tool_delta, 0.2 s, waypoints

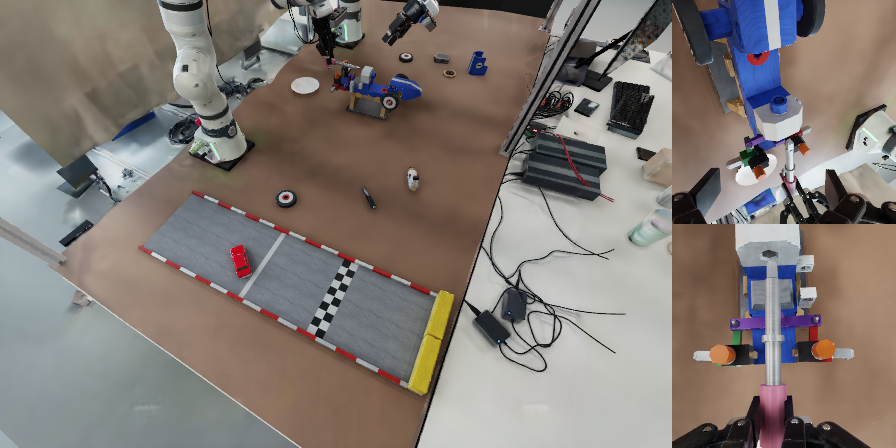R -36 684 1302, 20 97 -14, -43 -4 -90, 22. L 189 604 1269, -67 73 -15, -38 -51 -77, 87. Camera 869, -1 83 56, 100 2 0

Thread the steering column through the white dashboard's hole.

R507502523501500496478 L522511528521502486501
